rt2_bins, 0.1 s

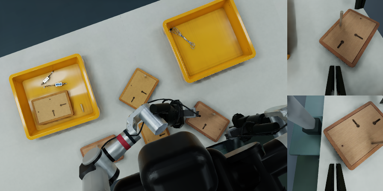R 33 -343 26, -1 44 -90, 100 0 0, 0. L 178 -160 27, -15 -60 -79, -97 25 -1, 0. Camera 253 -4 1294, 5 -1 -100, -34 -94 -1

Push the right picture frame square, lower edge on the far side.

0 132 126 127 127 128 134 255 124 131 128 128 128 128 255
